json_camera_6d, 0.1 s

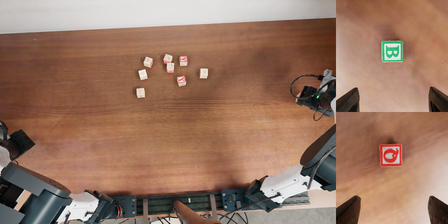R 518 -36 870, 15 0 99, 91 40 -14, 68. L -508 120 816, -24 5 97, 73 -65 21, 67. Camera 897, -1 -34 -94
{"right": {"position": [0.518, -0.036, 0.870], "rotation": [0.394, -0.917, -0.062, 0.906, 0.399, -0.139], "gripper": 0.068}, "left": {"position": [-0.508, 0.120, 0.816], "rotation": [-0.638, -0.761, -0.114, 0.733, -0.646, 0.215], "gripper": 0.067}}

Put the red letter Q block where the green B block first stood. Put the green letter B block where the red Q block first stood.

{"right": {"position": [0.520, -0.048, 0.855], "rotation": [0.370, -0.924, -0.101, 0.914, 0.381, -0.141], "gripper": 0.068}, "left": {"position": [-0.513, 0.108, 0.800], "rotation": [-0.613, -0.774, -0.156, 0.743, -0.632, 0.220], "gripper": 0.068}}
